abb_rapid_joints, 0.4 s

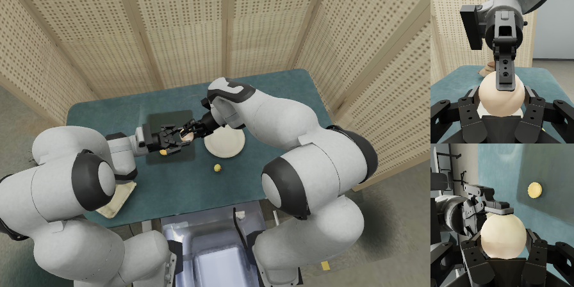R joints 5 8 12 -131 69 119 -87, 450 64 213, -16 82 -55, 10 -54 -84, 52. L joints 20 11 -11 -145 -88 99 110, 452 75 212, 19 -97 -12, -98 -19 0, 56. Camera 2 -19 1063, 43 -3 -90, -10 -100 -1
T_ROB_R: MoveAbsJ [5.1,8.3,11.7,-131.3,69.2,119.2,-87.3], vmax, fine, tool0;
T_ROB_R: g_MoveTo 52.1;
T_ROB_L: MoveAbsJ [19.7,10.6,-10.9,-144.9,-88.2,99.2,109.9], vmax, fine, tool0;
T_ROB_L: g_MoveTo 56.3;

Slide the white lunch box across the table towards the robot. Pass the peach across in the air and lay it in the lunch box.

T_ROB_R: MoveAbsJ [5.1,8.1,11.8,-131.5,69.6,119.3,-87.1], vmax, fine, tool0;
T_ROB_R: g_MoveTo 18.8;
T_ROB_L: MoveAbsJ [19.6,10.4,-10.9,-145.2,-88.2,99.2,109.9], vmax, fine, tool0;
T_ROB_L: g_MoveTo 16.5;
